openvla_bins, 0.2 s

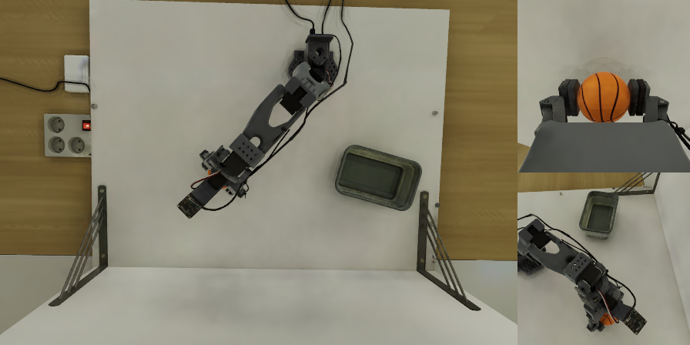R -81 6 689, -22 11 97, 69 72 7, 57. Camera 726, 2 6 -100

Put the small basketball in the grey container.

152 130 110 115 123 125 113
